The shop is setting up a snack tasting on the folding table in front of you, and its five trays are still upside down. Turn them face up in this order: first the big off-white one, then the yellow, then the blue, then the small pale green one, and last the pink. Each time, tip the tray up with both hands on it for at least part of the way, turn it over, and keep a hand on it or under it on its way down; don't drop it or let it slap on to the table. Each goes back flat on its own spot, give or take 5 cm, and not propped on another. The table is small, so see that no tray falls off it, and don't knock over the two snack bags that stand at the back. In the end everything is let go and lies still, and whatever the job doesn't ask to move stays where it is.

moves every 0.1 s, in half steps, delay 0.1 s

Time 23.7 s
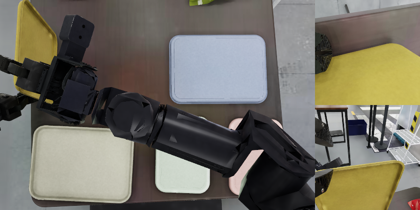C585 R421670289428560534560579488043e547633230 L415750288552572546585454475003e410637210

R507516499 L501494507e511504504
R506516498 L501496504e514504504
R506516498 L500496503e515506506
R506516498 L503494507e515506506
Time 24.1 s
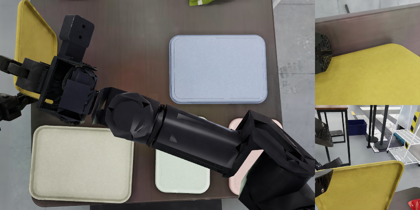C585 R421670289428560534560579488043e547633230 L415750288552572546585454475003e410637210

R506516498 L498496504e518506506
R506516498 L492492499504496499540e465496469
R506516498 L485482497508492504540e432490442
R506516498 L474474480511488507540
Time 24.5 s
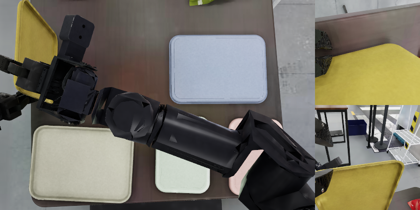C585 R421670289428560534560579488043e547633230 L414749289550571549586456475020e406636206

R506516498 L475468466512490508527
R507516497 L475454451519484513515
R507516497 L475440443524478517507
R506516498 L492432424525476518500
